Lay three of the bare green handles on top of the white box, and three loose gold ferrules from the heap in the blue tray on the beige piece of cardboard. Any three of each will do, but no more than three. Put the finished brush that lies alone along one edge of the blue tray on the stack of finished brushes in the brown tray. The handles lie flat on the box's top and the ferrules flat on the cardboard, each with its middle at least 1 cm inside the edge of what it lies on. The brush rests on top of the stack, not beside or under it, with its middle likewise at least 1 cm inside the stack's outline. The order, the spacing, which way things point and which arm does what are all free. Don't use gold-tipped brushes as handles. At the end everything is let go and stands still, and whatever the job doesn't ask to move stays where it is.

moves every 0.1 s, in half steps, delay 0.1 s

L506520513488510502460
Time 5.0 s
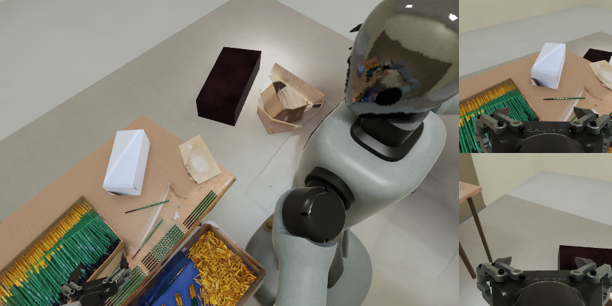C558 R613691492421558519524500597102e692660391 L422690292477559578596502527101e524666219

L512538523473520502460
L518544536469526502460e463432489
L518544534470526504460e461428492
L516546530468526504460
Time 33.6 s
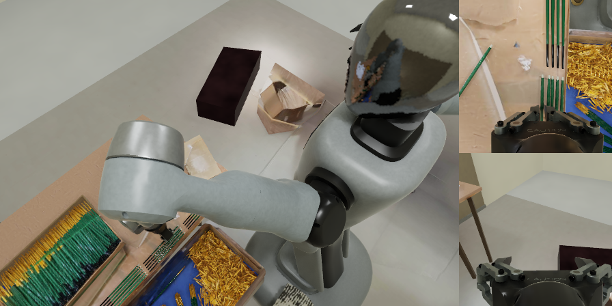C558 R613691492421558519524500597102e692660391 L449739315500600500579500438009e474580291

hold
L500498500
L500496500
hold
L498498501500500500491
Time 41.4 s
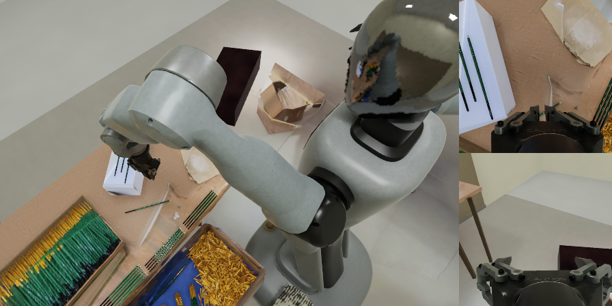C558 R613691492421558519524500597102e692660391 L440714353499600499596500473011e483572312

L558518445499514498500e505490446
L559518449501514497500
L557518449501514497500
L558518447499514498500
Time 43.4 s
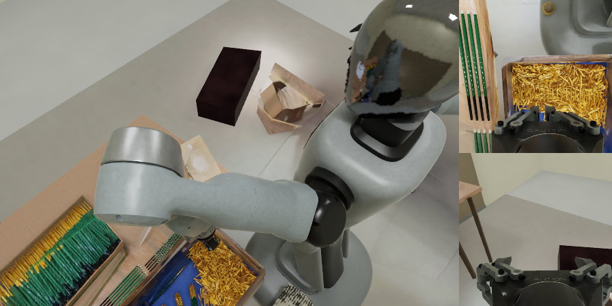C558 R613691492421558519524500597102e692660391 L482747310500600499573500431011e470585291

L506570494e449584479
L505570496
L503564497
L499540498
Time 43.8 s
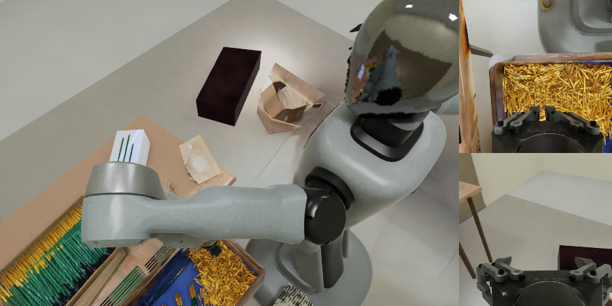C558 R613691492421558519524500597102e692660391 L484762309500600499573499431011e460601289

L498534501
L498534501
L499534498
L498526501
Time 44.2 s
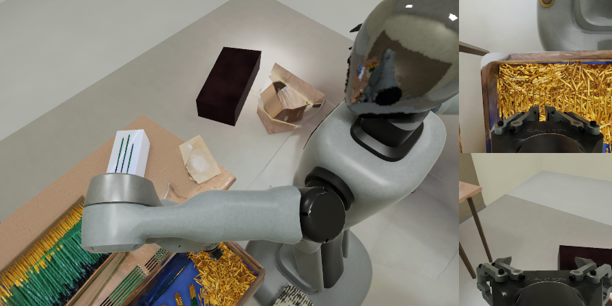C558 R613691492421558519524500597102e692660391 L484769308500600499573499431011e456610289

L499522503
L499518503e494516519
L498514501e494512521
L498512501
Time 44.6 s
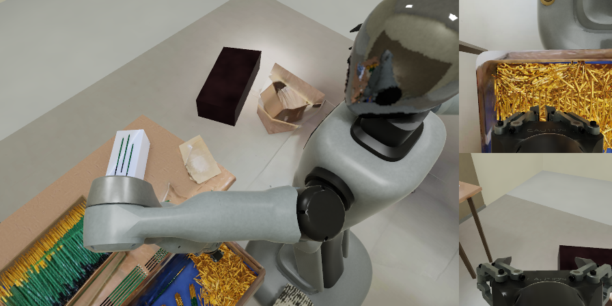C558 R613691492421558519524500597102e692660391 L484773308500600499573500431011e454615291

L501512502
L501512502
L499510503
L499506503
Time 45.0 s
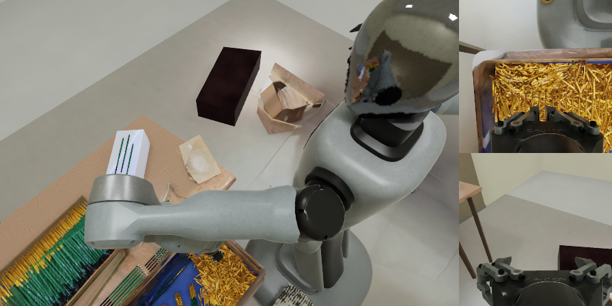C558 R613691492421558519524500597102e692660391 L484776308500600499573499431011e454617292

hold
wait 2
L498502501
L495506497
L495508497
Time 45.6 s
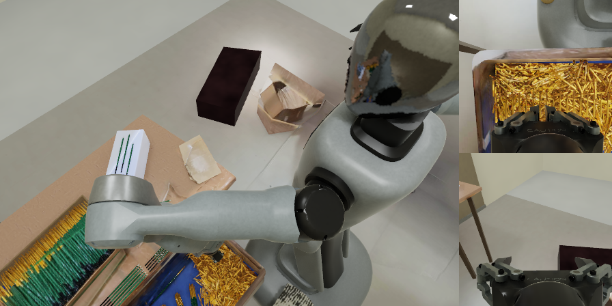C558 R613691492421558519524500597102e692660391 L484777308500600499573500431011e453618292

L495510497
L498508501
L498508501
L501508502
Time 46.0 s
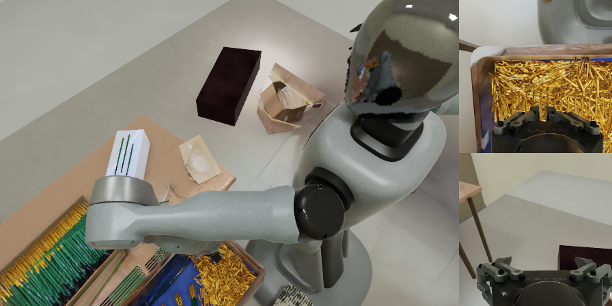C558 R613691492421558519524500597102e692660391 L483778307500600499573500431011e453619293

L500508500
L500506500e498504513
L501506502e499502515
L500504500
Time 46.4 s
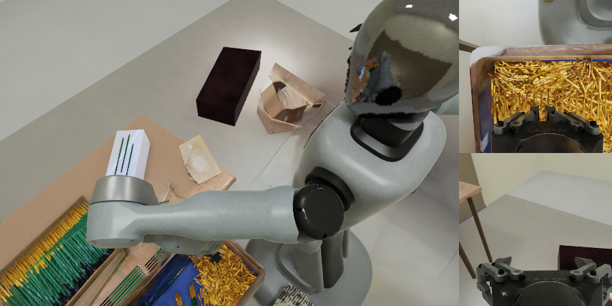C558 R613691492421558519524500597102e692660391 L483780308500600500573500431011e453621294

L500504500
L499504503
L500504500
L500504500
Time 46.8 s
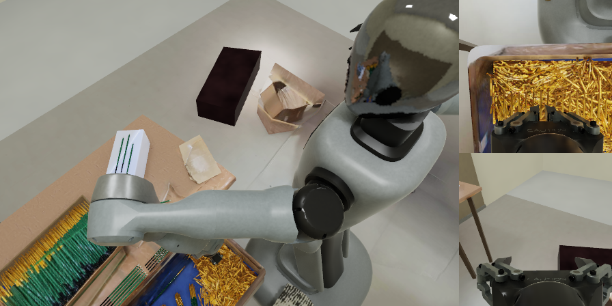C558 R613691492421558519524500597102e692660391 L483780307500600499573500431011e452621295

L501504502
L501504502
L500500500
hold
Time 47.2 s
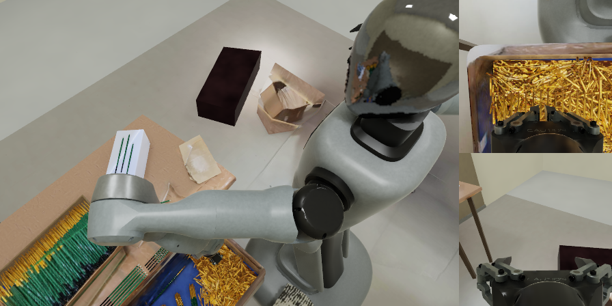C558 R613691492421558519524500597102e692660391 L483781307500600499573500431010e452622295

L500498500
L500496500
hold
L501498502500500500490
L503498501500500500490
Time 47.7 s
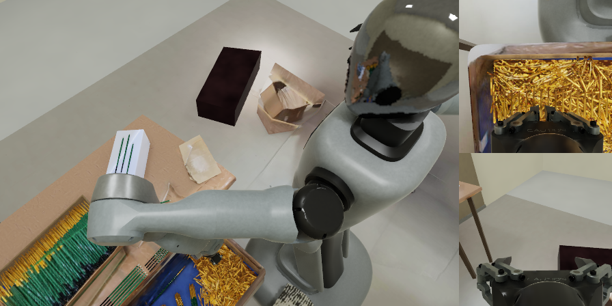C558 R613691492421558519524500597102e692660391 L483780307500600499573500431008e452621295

L502498499500500500495
hold
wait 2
L500492500
L500484500
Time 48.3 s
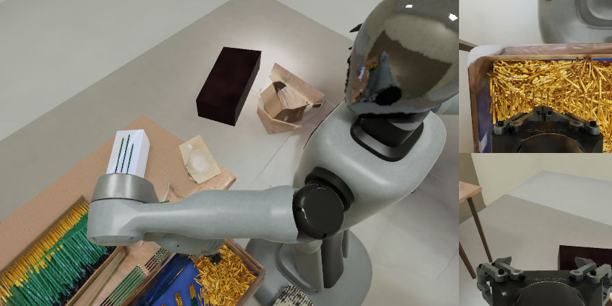C558 R613691492421558519524500597102e692660391 L483780307500600499573500431002e453621294

L500472500
L501462497
L504476499
L506492498
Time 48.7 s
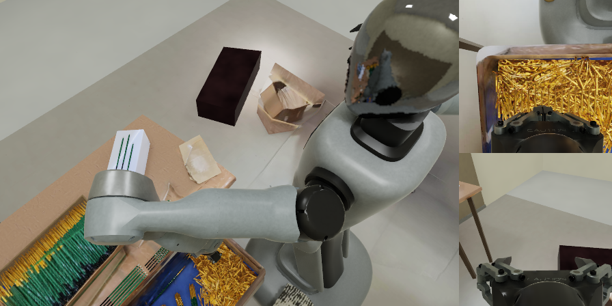C558 R613691492421558519524500597102e692660391 L482775307499600499573500431002e454616293

L504500499
hold
L501462504
L502426506
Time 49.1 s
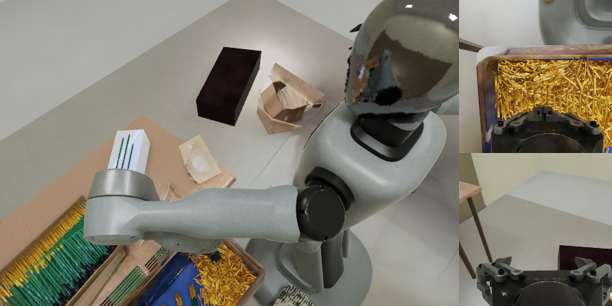C558 R613691492421558519524500597102e692660391 L482773307499600499573500431002e455612293

L499404517
L502400518
L496398525e566394478
L496400527e575402471
